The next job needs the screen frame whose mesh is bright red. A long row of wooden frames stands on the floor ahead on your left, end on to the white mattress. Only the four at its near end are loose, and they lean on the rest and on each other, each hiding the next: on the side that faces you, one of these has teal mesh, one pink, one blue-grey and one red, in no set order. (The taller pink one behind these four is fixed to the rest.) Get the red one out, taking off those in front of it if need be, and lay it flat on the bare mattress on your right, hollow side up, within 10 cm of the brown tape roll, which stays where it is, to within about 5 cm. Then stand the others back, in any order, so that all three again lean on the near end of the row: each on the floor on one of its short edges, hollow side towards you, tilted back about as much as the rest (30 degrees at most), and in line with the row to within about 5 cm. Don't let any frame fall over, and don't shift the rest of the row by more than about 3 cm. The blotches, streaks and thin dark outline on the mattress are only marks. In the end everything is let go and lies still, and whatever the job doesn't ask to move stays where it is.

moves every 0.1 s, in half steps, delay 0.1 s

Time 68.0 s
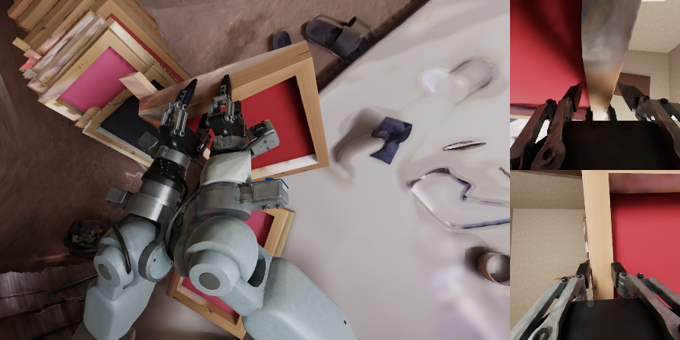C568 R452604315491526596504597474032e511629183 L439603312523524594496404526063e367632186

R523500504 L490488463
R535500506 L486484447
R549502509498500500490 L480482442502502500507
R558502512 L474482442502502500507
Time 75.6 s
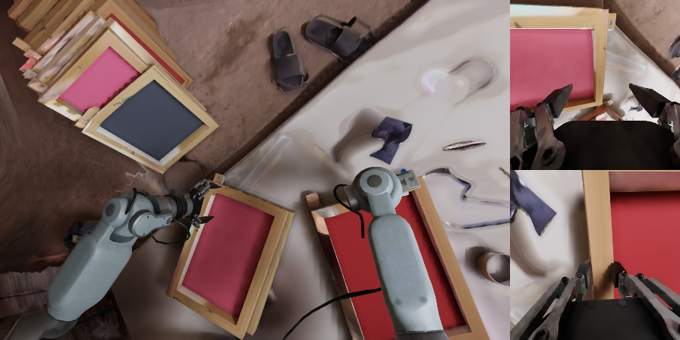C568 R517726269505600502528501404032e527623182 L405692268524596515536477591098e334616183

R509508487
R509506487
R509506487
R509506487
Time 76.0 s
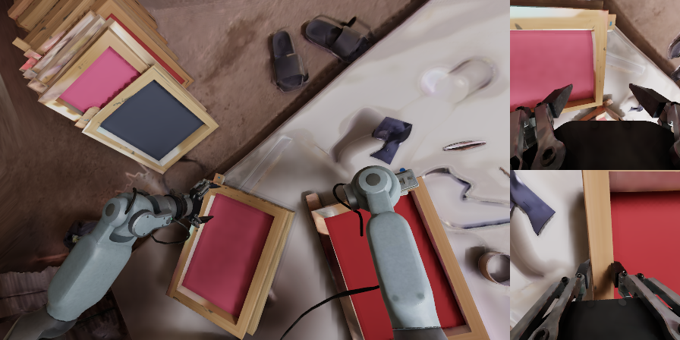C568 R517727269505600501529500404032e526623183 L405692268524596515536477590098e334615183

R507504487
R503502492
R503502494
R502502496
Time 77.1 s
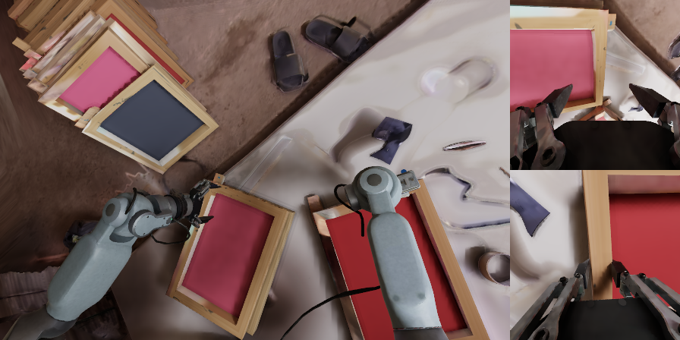C568 R518728267506600499528498404045e526623183 L405692268524596515536477590098e333615184

R496498504502500502510
hold
hold
hold
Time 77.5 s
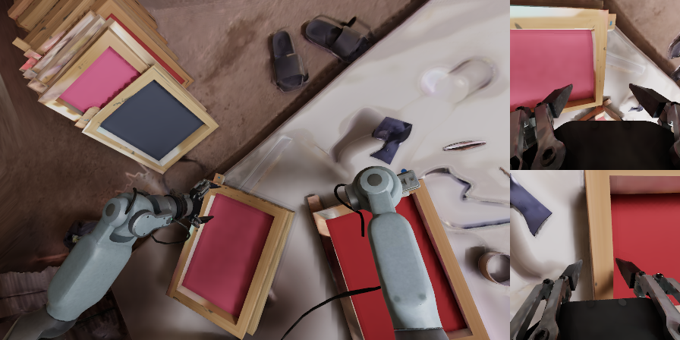C568 R518727268505600500529499404063e526623183 L405692268524596515536477590098e334615184

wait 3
R500490498 L504510504496500500500
R498480498 L509518505494500503500
R496456502 L519538506486500505491
R492436505 L525552509481500508491
R493424507502500500507 L528558513479500510484
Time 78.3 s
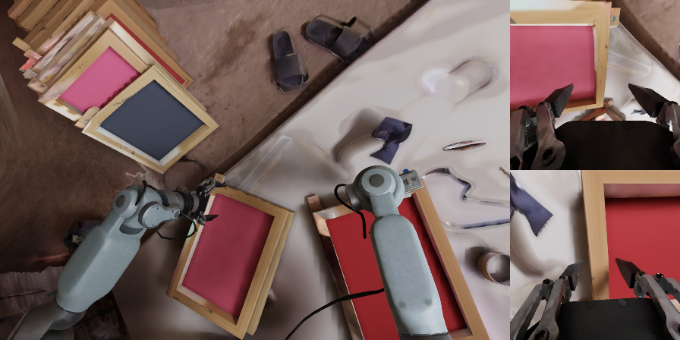C568 R518721267505600499528498404063e529623181 L408697269522597509536484592094e339617189

R491424507502500500507 L522558514479498510489
R493450507502498500505 L511538509485498506493
R493450507e531476505 L507540505486498505488
R494440503e539470506 L511550505487500507490e553492541
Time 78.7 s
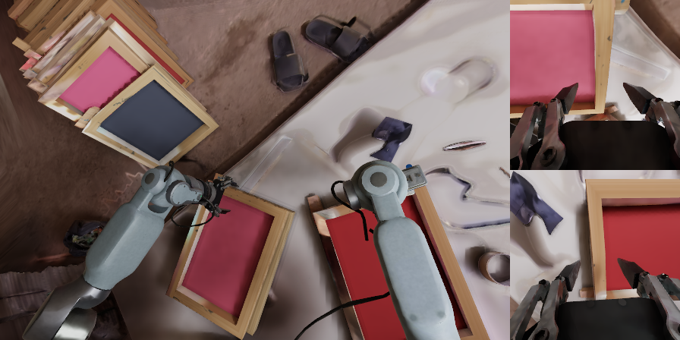C568 R517709266505600499527497404069e533621180 L413707272516599496536498593077e353618199

R501450510 L514538501490500505493e542492532
R495472509 L502534502494500505488
R494482503 L502538500496500502490
R498482502e525474509 L508538495496500500493
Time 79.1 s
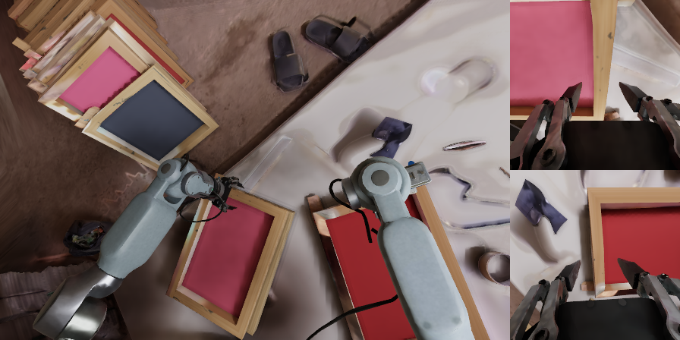C568 R517702267506600499528498404069e538617181 L416715272514599491537503593063e360617203

R496484504e529468511 L502530496
R505490506 L500522498498500502492
R496496504 L502520498500500502493
R496498502 L504518498500500500495
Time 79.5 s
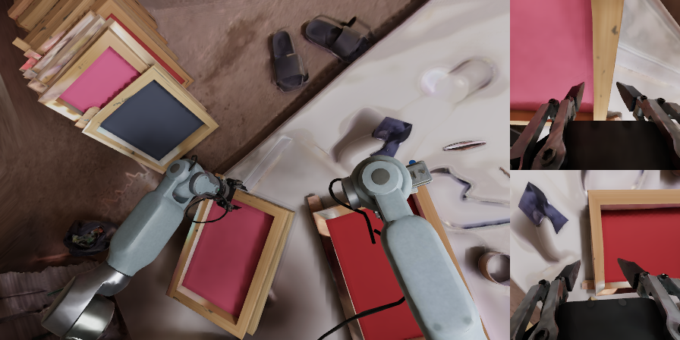C568 R517700267506600500528498404069e541613183 L416719272514599490536504593057e364618204

R498496502e519474510 L499518494
R498496502e524468514 L501518494
R506496503 L504518496
L502514496
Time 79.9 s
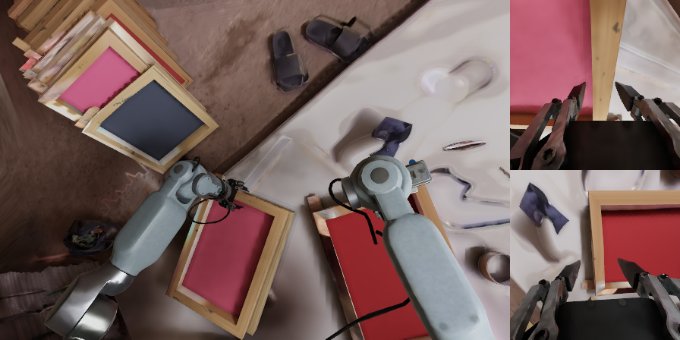C568 R517700268506600500528498404069e543610184 L416722272514599490536504593054e365618204

R496500498 L500508496
Re515482506 L500504496
Re513482507 L500502496
R504498502 L500502496
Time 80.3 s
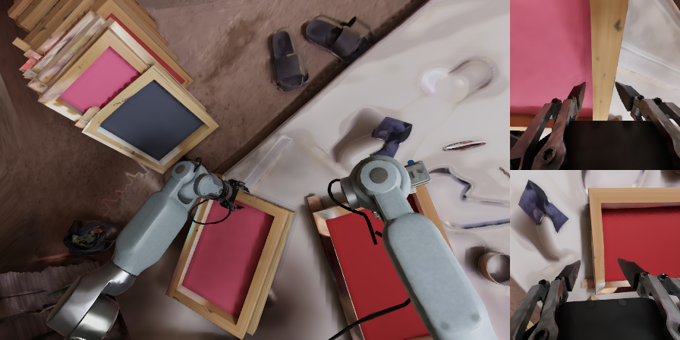C568 R516700267506600500528498404069e544609184 L416723272514599490536504593054e366618204

hold
hold
hold
hold
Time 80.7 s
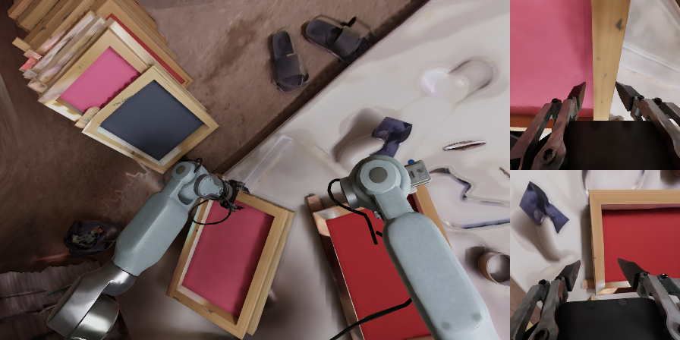C568 R517700268506600500528498404069e544609185 L416723271514599490536504593054e366618204

hold
hold
hold
L500500500500500500460
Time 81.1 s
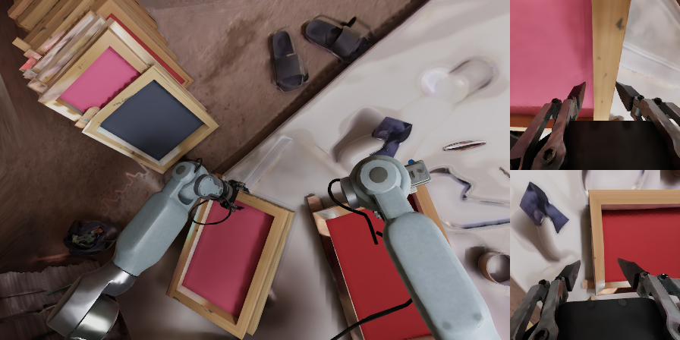C568 R517700268506600500528498404069e544608185 L417723271514599490536505593054e366618204

L500500500500500500460
L500500502500500500460
L500500500500500500468
L500500500500500500468
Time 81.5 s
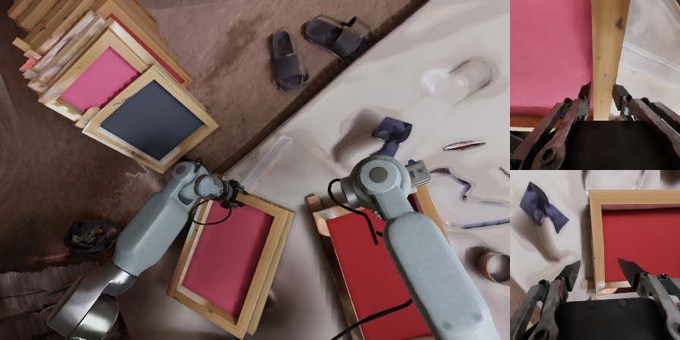C568 R517700268506600500528498404069e544608185 L417723271514599490536505593033e365619203

L500500500500500500468
L500490500502500500490
L500480500506500499490
L500450498514500495490
L500428496517502492490
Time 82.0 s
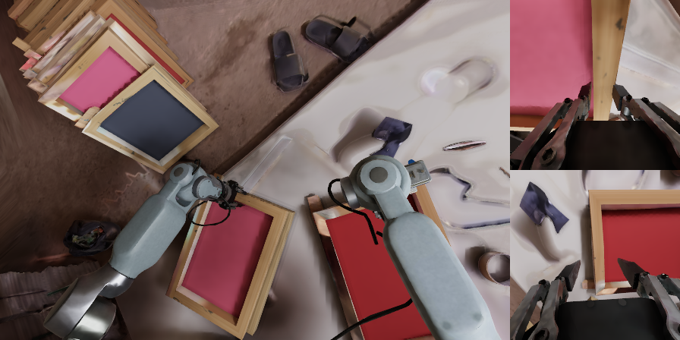C568 R517700268506600500528498404069e544608185 L416720271514599493536502593033e361619201

L501406490523502490490
L506392485527502487490
L504386477529502487490
L505386475529504487490
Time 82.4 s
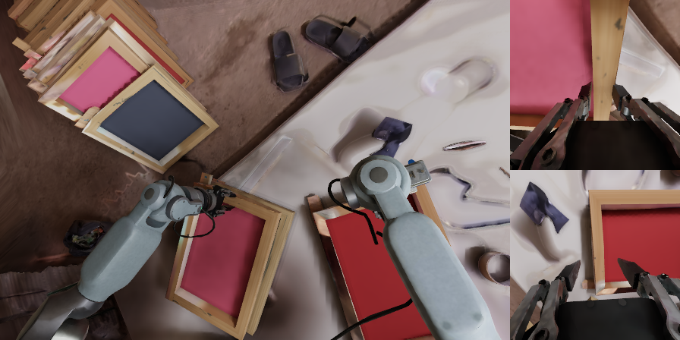C568 R517700268506600500528498404069e544608185 L414703268520598508535485593032e344618191

L503388470529504487490
L498388466529502487490
L496390460529502487490
L493392456529502487490
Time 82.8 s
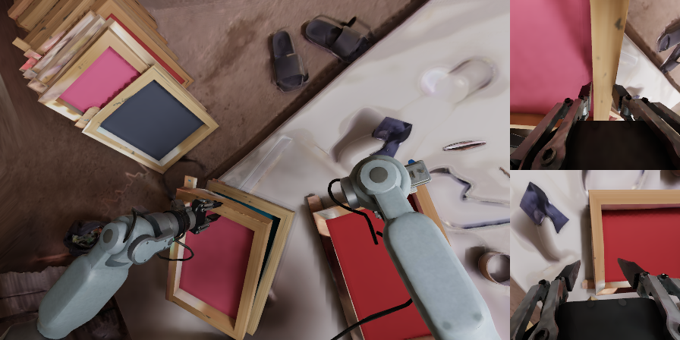C568 R517700268506600500528498404069e544608185 L411680261528592529533463587032e325612175

L491398449529502487490e438468408
L488402445527502489490e444462403
L484410445525500489490
L481416450523500490490
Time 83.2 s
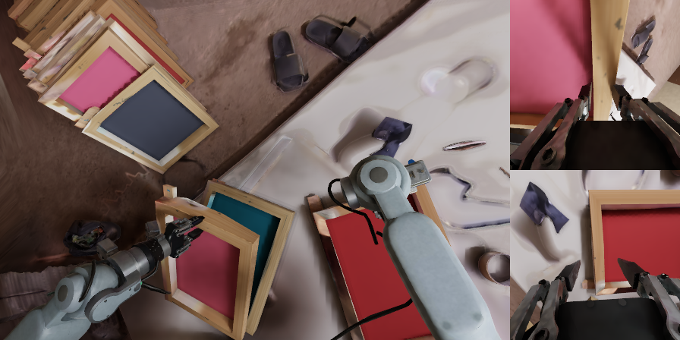C568 R517700268506600500528498404069e544608185 L407662251535582546530444578032e313602158

L473428473519494492490
L465438494517490494490e476454440
L458448521515486494490e493488450
L453456535512482497490
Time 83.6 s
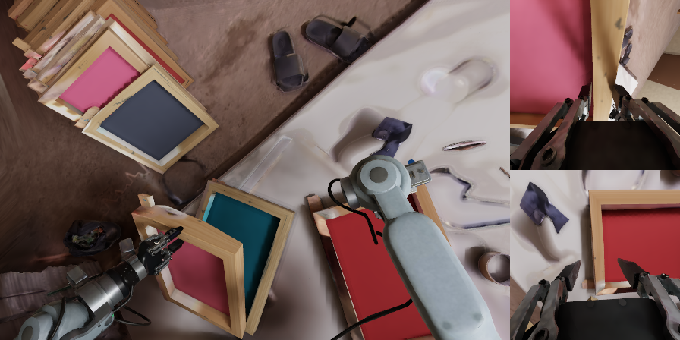C568 R517700268506600500528498404069e544608185 L401651248535575556523435573032e306592147

L452458543512478497490
L454456543512480497490e515530472
L456456539512480497490e523546469
L456454539512478497490
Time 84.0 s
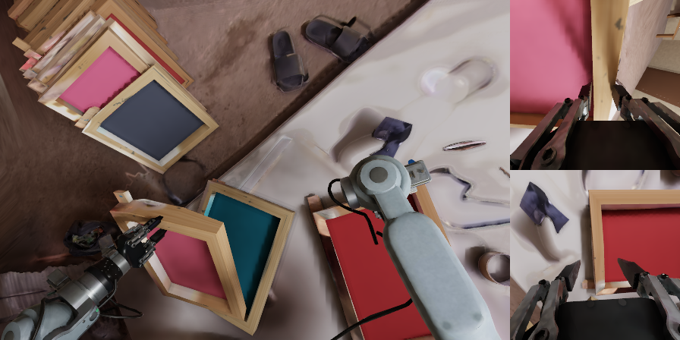C568 R517700268506600500528498404069e544608185 L391645255527571565512430571032e307594141

L457456535512478499490
L461458532512480499490e525540485
L476466523510488499490e529546485
L488472515508492497490
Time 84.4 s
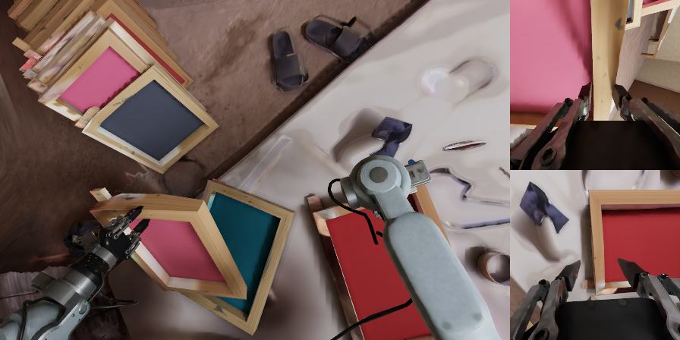C568 R517700268506600500528498404069e544608185 L382639261517566573502426567032e311601138

L495480511506496499490
L499486506
L503488506
L502488504
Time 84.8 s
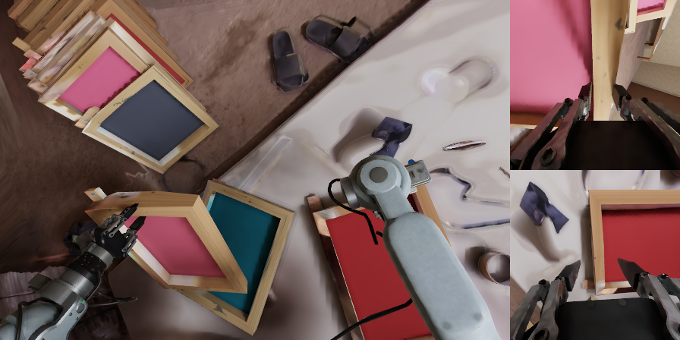C568 R517700268506600500528498404069e544608185 L381637262515565574499425566032e312603137

L503488506
L503488506
L500490504
L500494502
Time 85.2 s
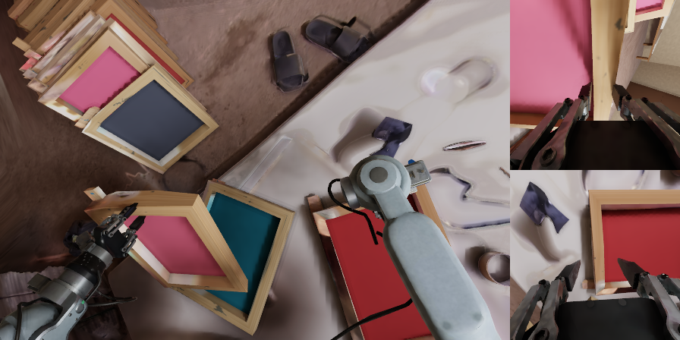C568 R517700268506600500528498404069e544608185 L381636262516564575499424565032e312603137

hold
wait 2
L495498509
L488494517502496500490
L472492535504492502490e517526508
